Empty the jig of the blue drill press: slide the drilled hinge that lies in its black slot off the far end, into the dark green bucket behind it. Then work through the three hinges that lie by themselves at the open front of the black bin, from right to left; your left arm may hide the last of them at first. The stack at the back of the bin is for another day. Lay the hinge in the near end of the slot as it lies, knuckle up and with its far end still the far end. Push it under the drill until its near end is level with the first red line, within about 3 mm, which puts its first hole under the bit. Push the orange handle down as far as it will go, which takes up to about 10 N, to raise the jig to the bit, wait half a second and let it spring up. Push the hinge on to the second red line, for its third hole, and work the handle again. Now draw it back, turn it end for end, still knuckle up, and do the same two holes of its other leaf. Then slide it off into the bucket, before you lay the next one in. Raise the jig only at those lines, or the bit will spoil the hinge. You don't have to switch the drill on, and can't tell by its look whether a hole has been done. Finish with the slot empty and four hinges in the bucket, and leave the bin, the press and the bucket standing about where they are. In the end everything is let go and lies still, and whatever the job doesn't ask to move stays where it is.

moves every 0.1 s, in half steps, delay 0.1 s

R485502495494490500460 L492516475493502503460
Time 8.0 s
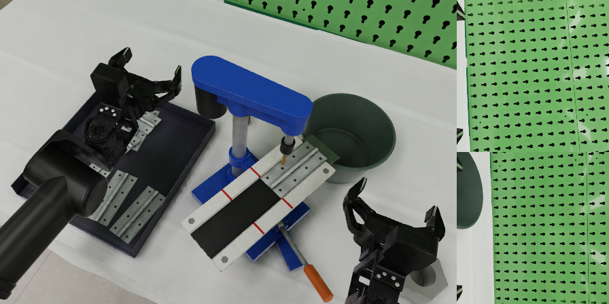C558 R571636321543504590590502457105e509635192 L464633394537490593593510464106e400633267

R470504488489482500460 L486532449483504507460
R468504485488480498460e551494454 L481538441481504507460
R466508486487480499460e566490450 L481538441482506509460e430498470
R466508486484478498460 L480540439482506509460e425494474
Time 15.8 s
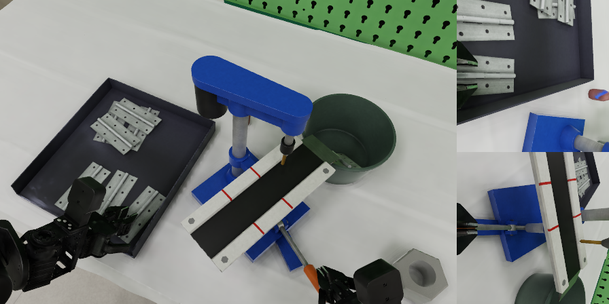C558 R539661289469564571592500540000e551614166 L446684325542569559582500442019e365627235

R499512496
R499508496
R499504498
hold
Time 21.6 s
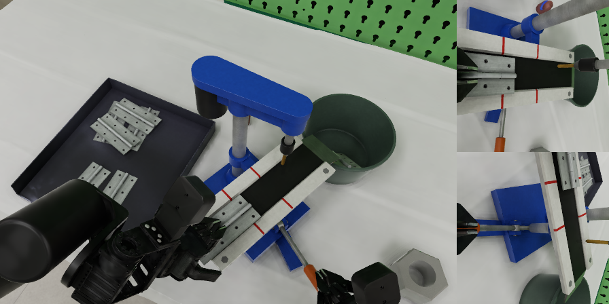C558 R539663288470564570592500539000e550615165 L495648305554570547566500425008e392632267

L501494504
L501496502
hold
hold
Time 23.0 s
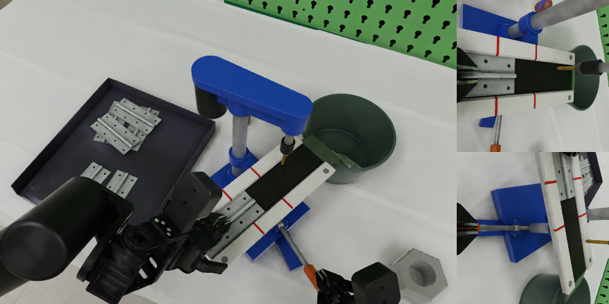C558 R539663288470564570592500539000e550615165 L498652309554570547566500425008e393631270

L551496542
L545496536e539480543
L539496532e532480541
L532498530
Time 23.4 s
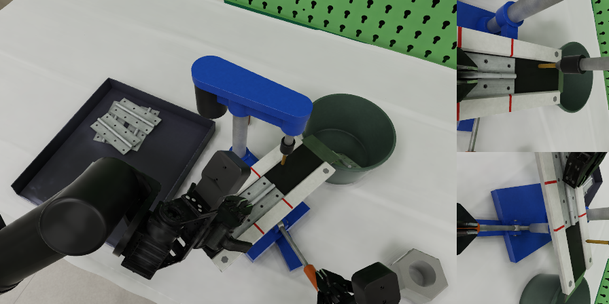C558 R539663288470564570592500539000e550615165 L507652317554570547566499425008e402629276

L529498523
L524496516
L518496512
L515498511e507484523
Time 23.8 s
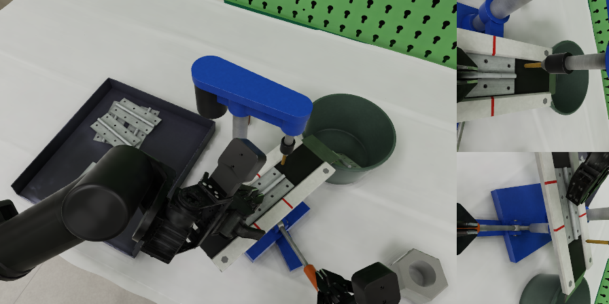C558 R539663288470564570592500539000e550615165 L512651321554569548566500425008e406626280

L514502509e506484526
L511504511
L510504509
L510502509
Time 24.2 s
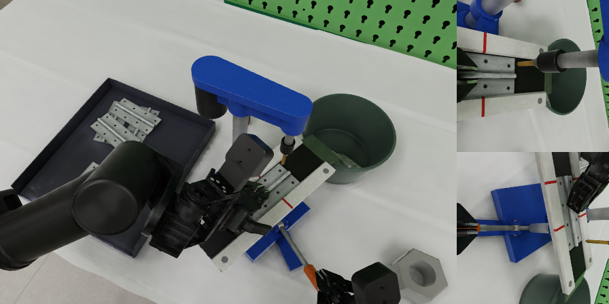C558 R539663288470564570592500539000e550615165 L514652323554569548566500425008e407624283

L508502503
L504502500e504494509
Le501494508
hold
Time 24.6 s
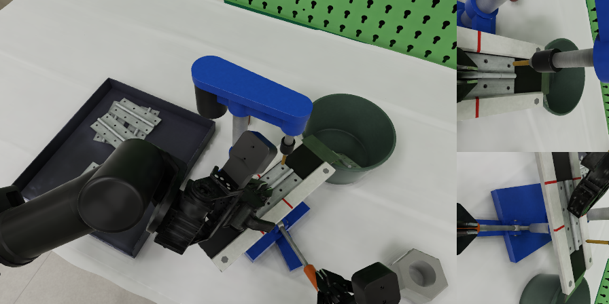C558 R539663288470564570592500539000e550615165 L516652324554569548566499425008e407623284

hold
hold
R500506500 L500502500499500503514
R499512498 L498502501499500503511
R501532493 L500486500500500500508
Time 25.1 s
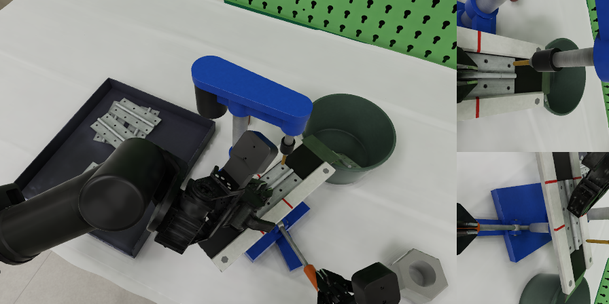C558 R539664288470564571592500539000e550615165 L515652324554570547566500425012e408623285

R504548488 L500470500
R502538488 L502472499e502488516
R502540484 L493484492e487492512
R501540487 L480498487
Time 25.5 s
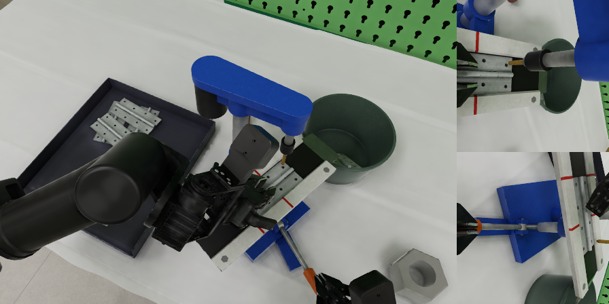C558 R540669288469563572592499540000e548616165 L515648324554570547566499425017e408622286

R502544484 L480502482
R501534487 L486502486
R500526489 L487500488
R500524489 L486500491
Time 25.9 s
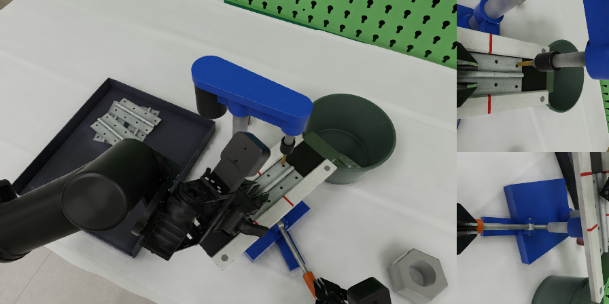C558 R540674287470563572592499540000e547616164 L512648321554569547566500425017e404623285

R498522490 L486502491
R499522492 L486500491
R500524489 L487500490
R500526489 L487500490e484498502
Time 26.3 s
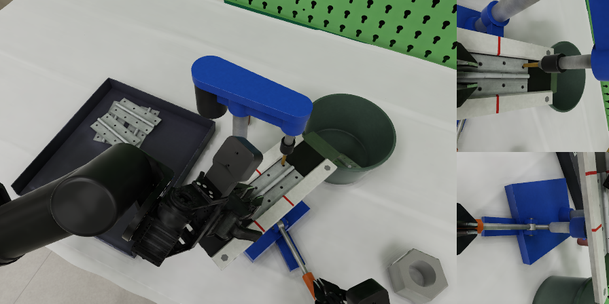C558 R540675287469562572592499540000e547617165 L510647319554569547566500425017e402623285

R499526487493500499500 L491500495e487496505
R501526487493502499500 L497502499
R500526485494502500500 L500500500
R500526485494502500500
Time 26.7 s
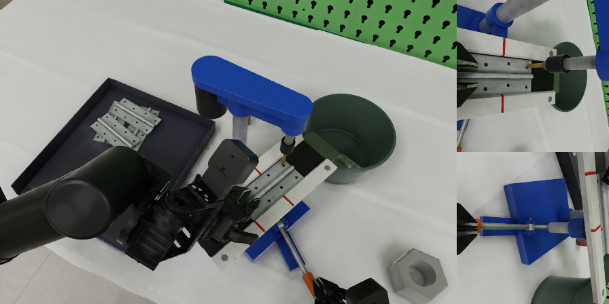C558 R540675287469561573592499540000e547617165 L508648318554570547566500425017e400623285

R500526485491502499500
R500526485491502499500
R500526485493500499500
R500526485494500500500
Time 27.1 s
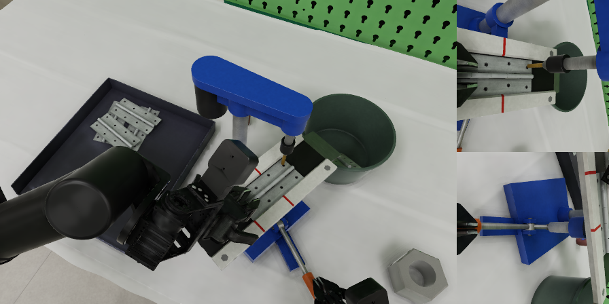C558 R540675288469562573592499540000e547617165 L508648318554570547566500425017e400623285

R501526482492502501500
R501526482492502501500
R501526482491502499500
R501504487491502499500
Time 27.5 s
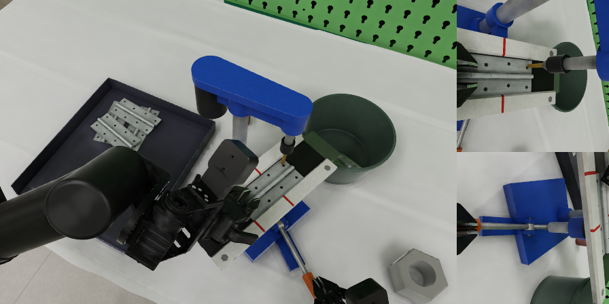C558 R540675288469561573592499540000e547617165 L508648318554570547566500425017e400623285

R498484490491500499500
R499466496
R498454505
R499452509 L500512500
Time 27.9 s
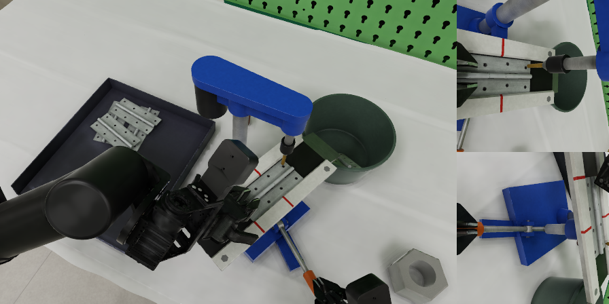C558 R539671287469564570592500540000e548616165 L508648318554570547566500425017e400623285

R499452509 L499526498
R502472506 L497528497
R503490503 L497520497
R503496503 L500510500500502500483
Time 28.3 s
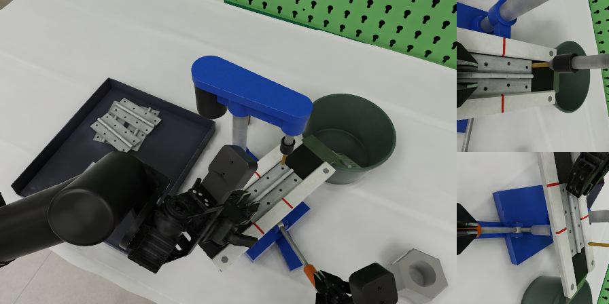C558 R538664288469565570592500540000e550615165 L508651318554569548566500425017e399623284

R503496503 L500506500500502500483
R503496503 L501500502500500500492
R503496503 L501496502500500500494
L517496515500500500494
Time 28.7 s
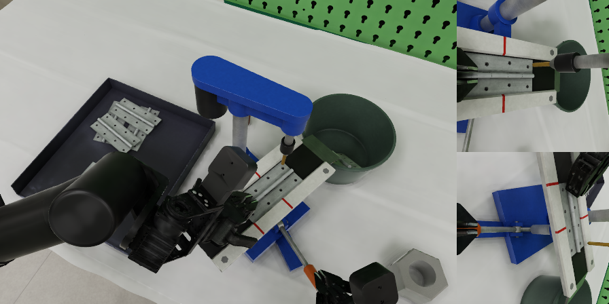C558 R538664288469565570592500540000e550615166 L508651318555569547566500424007e399623285

L533496528500500500494
L541494533
L538496530
L532496526
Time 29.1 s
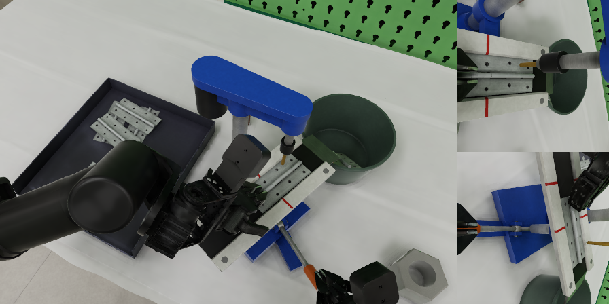C558 R539663288470565570592500540000e550615166 L514651323554570547566500425007e404622287

L527496519
L524496516
L518496512
L514496509
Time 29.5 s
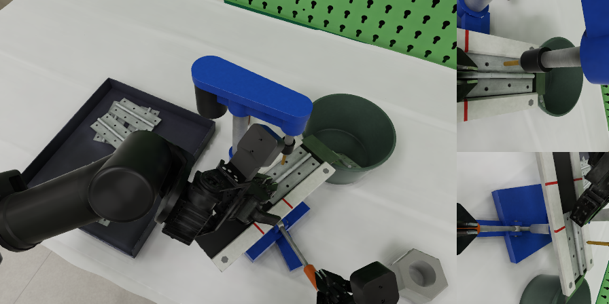C558 R539663288470565570592500540000e550615166 L518651327554570547566500425007e409620289

L514498509e508486514
L514500509e509486516
L511500511
L510500509
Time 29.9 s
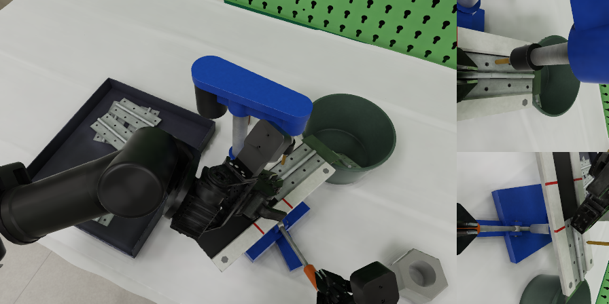C558 R539663288470565570592500540000e550615166 L521651329554569547566500425007e411618291

L509500505
L504500500
hold
hold
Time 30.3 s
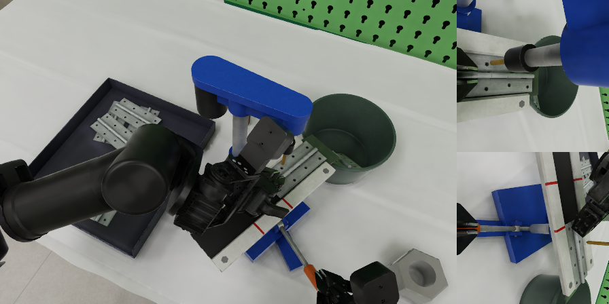C558 R539663288470565570592500540000e550615166 L521652330554569547566500425007e411617291

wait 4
R500506500 L502500499500500500514
R500512500 L502500499500500500511
R502534495 L502484499500500500508
R502550488 L500470500
R501562480 L501472502
